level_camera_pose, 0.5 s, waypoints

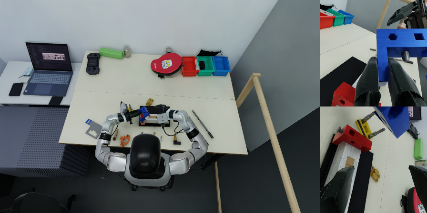R 3 946 474, -77 51 38, -14 -72 68, 65. L -95 955 480, 93 -1 36, 33 -34 -88, 10. Camera 1126, 2 88 48, 100 -2 0
R501737368423551538486428568065 L476739370593499536533466412010

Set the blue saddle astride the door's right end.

R498732368424555536463419546064 L479738370595495531528467410000
